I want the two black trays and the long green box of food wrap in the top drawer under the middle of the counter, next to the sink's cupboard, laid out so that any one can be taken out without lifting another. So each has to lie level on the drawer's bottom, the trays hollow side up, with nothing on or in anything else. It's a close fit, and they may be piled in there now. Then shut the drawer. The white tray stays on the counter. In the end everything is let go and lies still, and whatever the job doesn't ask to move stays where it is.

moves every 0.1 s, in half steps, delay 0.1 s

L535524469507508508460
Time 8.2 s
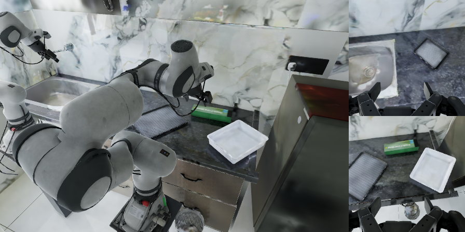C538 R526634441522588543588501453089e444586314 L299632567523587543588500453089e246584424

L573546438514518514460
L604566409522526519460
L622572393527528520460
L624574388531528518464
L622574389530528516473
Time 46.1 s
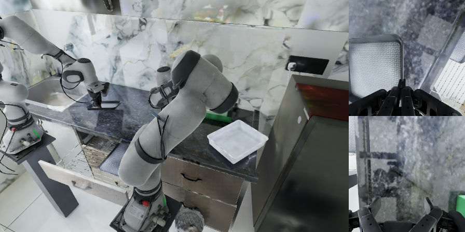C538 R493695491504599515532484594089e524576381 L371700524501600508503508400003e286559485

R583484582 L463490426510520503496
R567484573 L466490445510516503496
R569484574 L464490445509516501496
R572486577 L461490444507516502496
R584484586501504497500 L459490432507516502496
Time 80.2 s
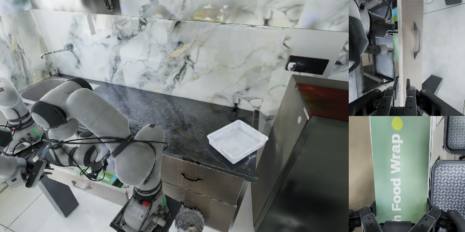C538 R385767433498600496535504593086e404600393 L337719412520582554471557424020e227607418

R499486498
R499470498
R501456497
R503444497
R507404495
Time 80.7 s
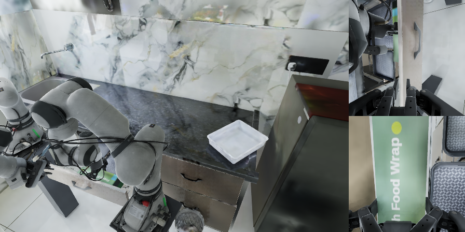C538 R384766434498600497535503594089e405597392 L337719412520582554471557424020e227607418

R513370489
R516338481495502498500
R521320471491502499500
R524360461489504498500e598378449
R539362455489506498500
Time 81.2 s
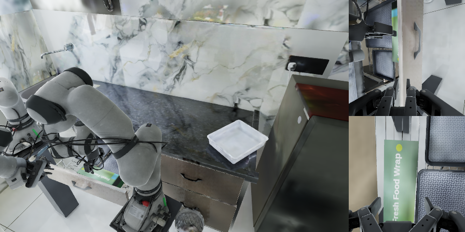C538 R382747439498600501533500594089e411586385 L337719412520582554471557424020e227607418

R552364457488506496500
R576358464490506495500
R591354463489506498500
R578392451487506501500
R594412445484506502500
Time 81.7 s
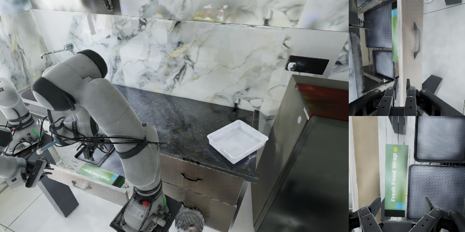C538 R390721444499600503533497594089e432569380 L337719412520582554471557424020e227607418

R611426444485506501500
R621438452487506501500
R619446446484506504500e737458548
R610454441483506506500
R603456445484506508500
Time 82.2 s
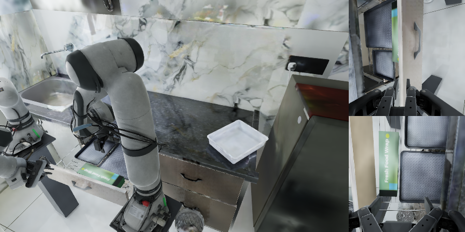C538 R409711446502600503533496594089e459560384 L337719412520582554471557424020e227607418

R596454455488504507500
R591456459489504504500
R590458461491504504500
R591458463493504503500
R591460463494502502500
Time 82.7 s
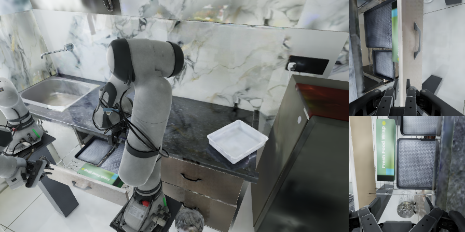C538 R425704447500600501534499594089e483559383 L337719412520582554471557424020e227607418

R591462465
R590462466
R586466467
R563474463
R552480463
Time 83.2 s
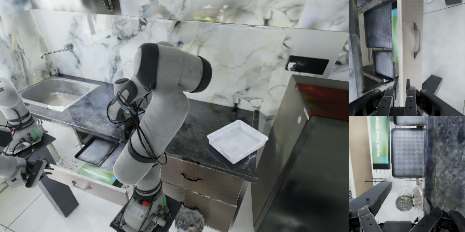C538 R442697450500600500537500593089e501562373 L337719412520582554471557424020e227607418

R544486464
R542490465
R538492466497496497500
R532496466
R525498465e554532467
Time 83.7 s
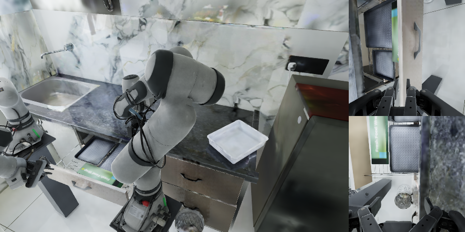C538 R451693450498600500537500593089e509565365 L337719412520582554471557424020e227607418

R523500465497496497500e551532470
R521502464
R521502466
R521504466
R517508466
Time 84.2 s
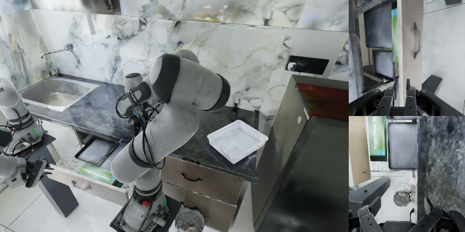C538 R454691451500600501537499593089e512567362 L337719412520582554471557424020e227607418

R511510466
R506512466496496500500
R503514464496496500500
R505514464495496498500
R505514464495496498500
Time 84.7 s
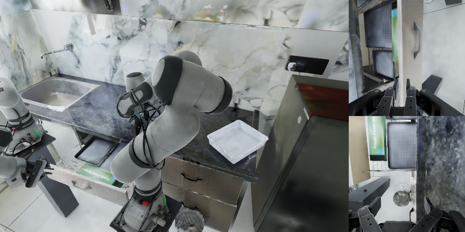C538 R455691450500600501536499593089e513568361 L337719412520582554471557424020e227607418

R501512470
R497506480
R495500491
R495498498
R496498501
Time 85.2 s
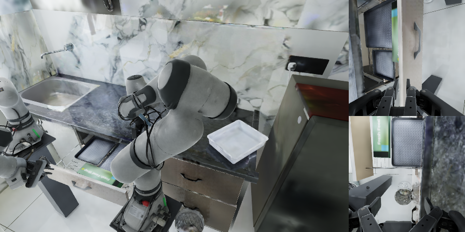C538 R456692446500600499534501594089e516570359 L337719412520582554471557424020e227607418

hold
R501502504
R502502506
R504502505
R504502505
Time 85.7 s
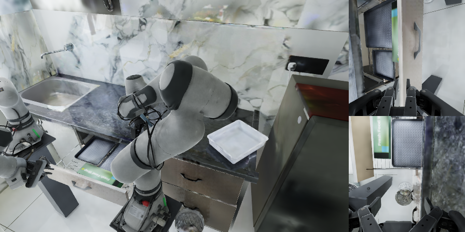C538 R455692446499600499535501594089e517571359 L337719412520582554471557424020e227607418

R504502505
R504502505
R504502505
R504500505
R502500506
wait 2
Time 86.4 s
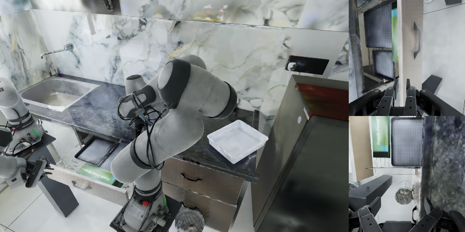C538 R456692446501600499535501594089e516570360 L337719412520582554471557424020e227607417

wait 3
L501530504
L505560507
L505562509
L516578509
L522586507
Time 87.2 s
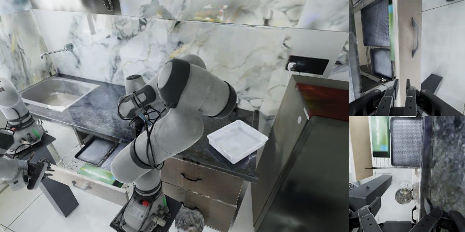C538 R456692446501600499535501594089e516570360 L336725413519582555470558424020e228610416

L522572500
L523576504
L524580508
L525566516
L528550523
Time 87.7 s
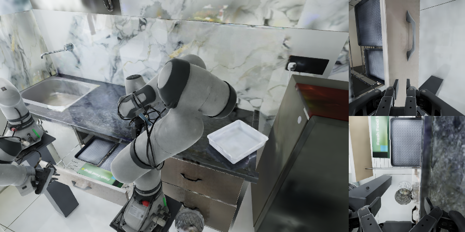C538 R456692447500600499535500594089e516570360 L337739416519581555471558424020e231617411

L530528527
L528516528
L525510531
L523510536
L527508560
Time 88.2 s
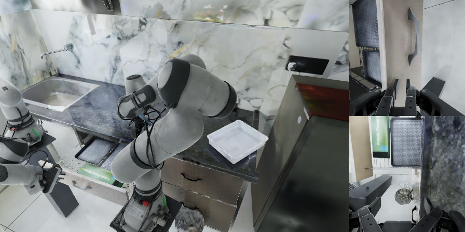C538 R456692447500600499535500594089e516570360 L341743421519581555471558424020e234620409

L534506583
L540504605
L543500616
L544500620
L533498597
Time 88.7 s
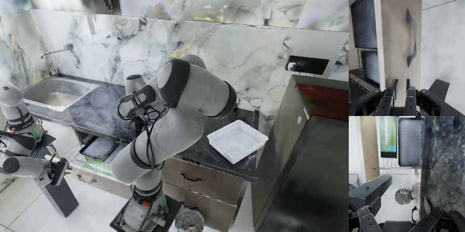C538 R456692447500600499535500594089e516570360 L347744434520581555471558424020e238621407

L531498591
L530498589
L531498593
L526498578
L526498584
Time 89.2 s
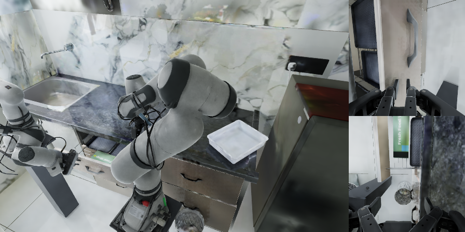C538 R456692447500600499535500594089e516570360 L353744450520581555471558424020e246621404

L527496588
L530496596
L523496581
L524496585
L525496589
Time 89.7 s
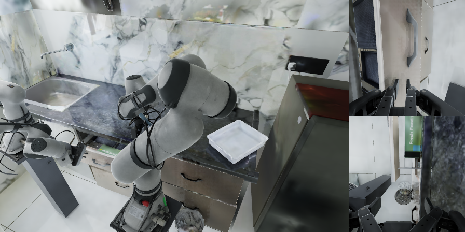C538 R456692446500600499535501594089e516570360 L359744464519581555471558424020e257621402

L528496594
L521494578
L523494583
L522494579
L516494564
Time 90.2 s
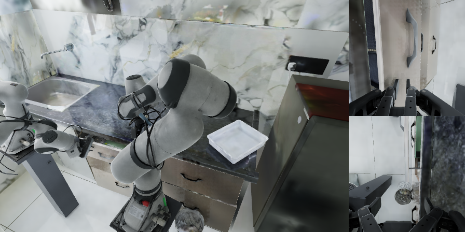C538 R455692446500600499535500594089e516570360 L364744478519582554470558424020e270621401

L515494561
L514494554
L511494539
L509496535
L510496532
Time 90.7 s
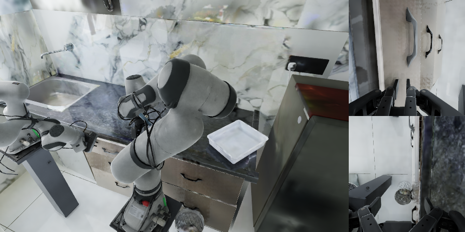C538 R455692446500600499535501594089e516570360 L367744487519582554470557424020e281620402

L507496525
L507494525
L507494523
L507494523
L507494523
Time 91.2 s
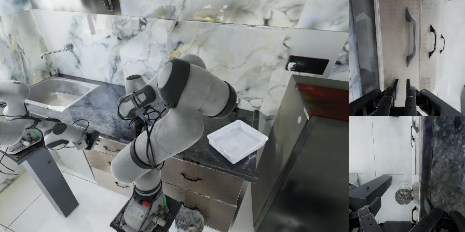C538 R455692446500600499535501594089e516570360 L368744490519582554470557424020e285620403

L507494525
L508494527
L508492527
L508490527
L508490527502500495500
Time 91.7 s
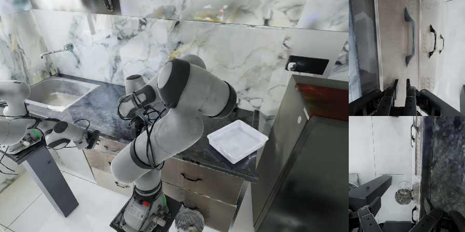C538 R456692446500600499535501594089e516570360 L368745491519583552469555423020e288619404

L508488527504500494500
L508488527504500494500
L508488527505500496500
L508488527505498496500
L508488527505498496500
L508488527505500496500
L498480501505498496500
L489472472505498496500
L479464446505498496500
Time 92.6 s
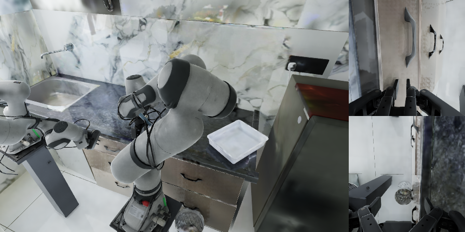C538 R456692446500600499535501594089e516570360 L368745490519583552469556423020e287618404

L477466447
L471438436502500495540
L468410433501498497540
L472378433501496497540
L472360432499496498540
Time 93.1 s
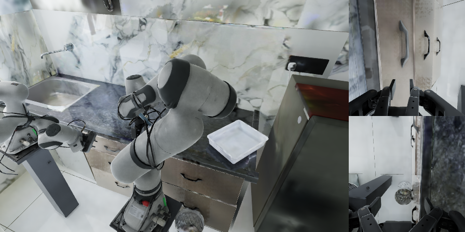C538 R456692446500600499535501594089e516570360 L368734478521581554469558425041e270616403

L470396456497494499540
L467440481496494500538
L469480503496494501529
L475496514499492503520
L483500511499494503511
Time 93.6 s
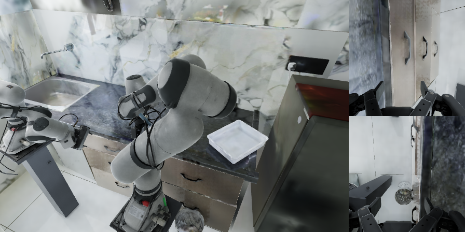C538 R456692446500600499535501594089e516570360 L366721471522581554469558425086e255610406

L485500506498494501500
L488500502
L491500499
L495498498
L499498498
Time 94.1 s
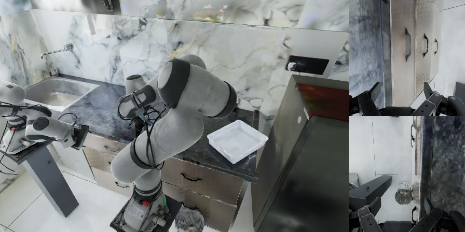C538 R455692446500600499535501594089e516570360 L364721472520582554471558424089e255608406

hold
L504500500
L505500502
L505498502
L505498502
L505500502
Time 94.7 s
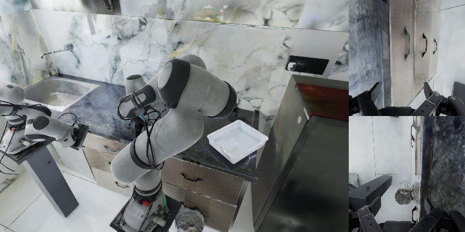C538 R455692446500600499535501594089e516570360 L364721472520582553471557423089e255606407

L503500503
hold
hold
hold
hold
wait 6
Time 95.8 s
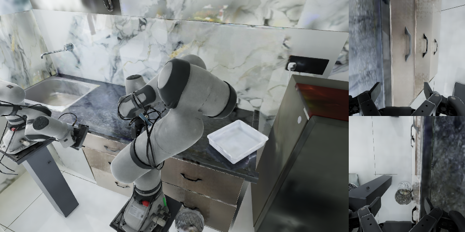C538 R455692446500600499535501594089e516570360 L364721472521582554471558423089e255607407

hold
hold
hold
hold
hold
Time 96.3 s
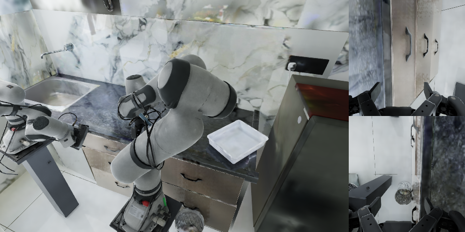C538 R455692446500600499535501594089e516570360 L364721473521582554471558424089e255607407

done
